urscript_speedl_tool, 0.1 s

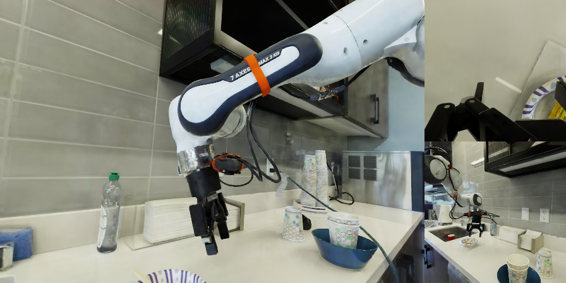R 29 186 468, 32 94 -9, -35 3 -94, 78. Camera 289, -1 -8 100, 100 -7 0

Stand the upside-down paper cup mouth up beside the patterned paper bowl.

speedl(in_tool([0.179, -0.210, 0.043, 0.26, 0.66, -0.42]), a=5)
rq_move(17)
